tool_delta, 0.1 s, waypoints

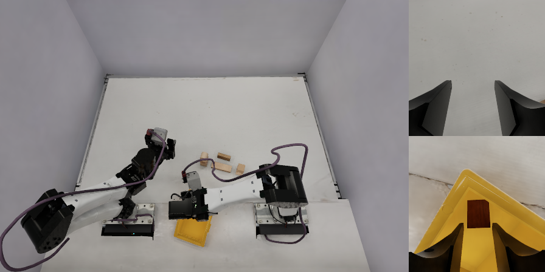R -41 922 174, -14 91 38, 96 4 28, 37. L -160 813 430, 27 20 94, 96 0 -28, 56. Camera 964, -1 88 48, 100 1 0

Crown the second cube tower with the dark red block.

R498501505503504499501 L500500500500499500499
